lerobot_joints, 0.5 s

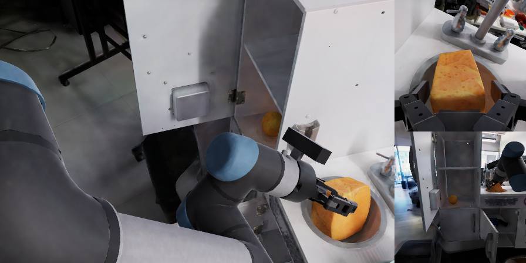R joints -186 -51 101 -191 -101 -16, 776 0 119, 74 -28 -62, -7 -94 33, 80. Camera 303 -251 807, 36 57 -74, 85 -53 0
{"j1.pos": -186.4, "j2.pos": -51.1, "j3.pos": 100.8, "j4.pos": -190.6, "j5.pos": -101.2, "j6.pos": -16.4, "grip.pos": 94}

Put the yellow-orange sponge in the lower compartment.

{"j1.pos": -186.6, "j2.pos": -49.0, "j3.pos": 98.7, "j4.pos": -190.8, "j5.pos": -101.3, "j6.pos": -16.8, "grip.pos": 47}
